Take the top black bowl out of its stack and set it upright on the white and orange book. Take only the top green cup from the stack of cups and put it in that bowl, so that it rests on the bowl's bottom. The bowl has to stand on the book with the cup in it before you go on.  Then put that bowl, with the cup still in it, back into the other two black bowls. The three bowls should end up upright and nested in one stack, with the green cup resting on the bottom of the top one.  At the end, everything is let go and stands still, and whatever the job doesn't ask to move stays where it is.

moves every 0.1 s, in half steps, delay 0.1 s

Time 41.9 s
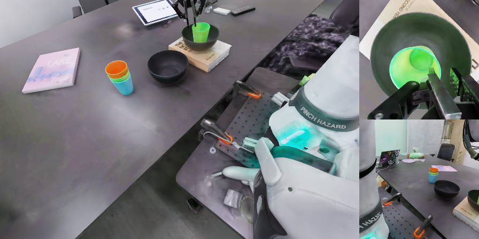C558 R509586424515599496401515502027e550456341

R423552514514500479500
R464592517511500483505
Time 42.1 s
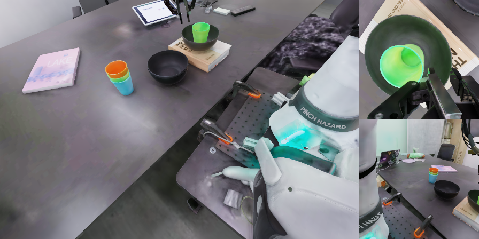C558 R502583423519598498402519501027e547457340

R498608522507502487505
R514580521505500490500
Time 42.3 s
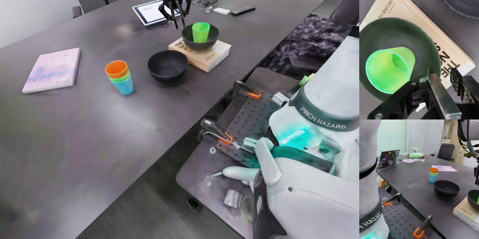C558 R498589422522597498403522501030e543460342

R517544517503500492500
R507514517504500494500
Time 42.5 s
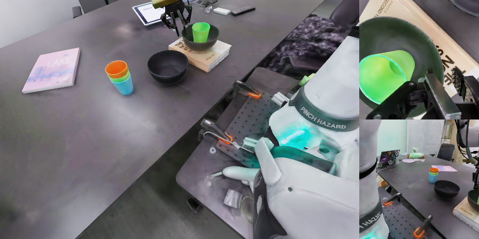C558 R500596422525597497403525502032e541463344

R499500516504498496500
R499498512504498496469
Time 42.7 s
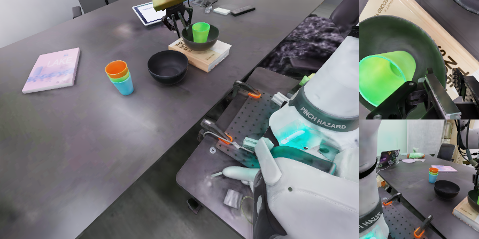C558 R500597423525597497403525502032e540464345

R501500510504498496469
R503502508504498496471
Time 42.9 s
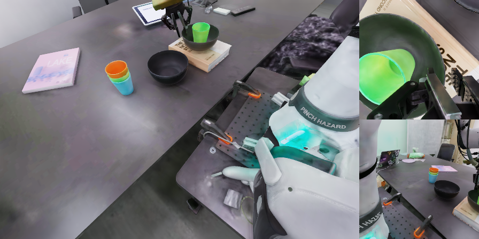C558 R500597423525597497403525502024e540464345

R503504506504498496482
R503504506504500496492
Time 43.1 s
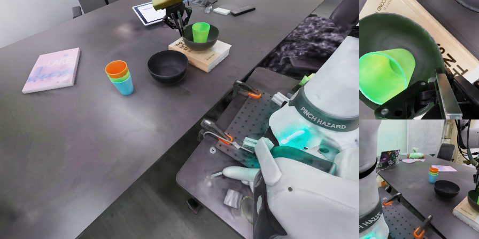C558 R500597424525597498403525502006e540464345

R502504504
R502484498500500496500
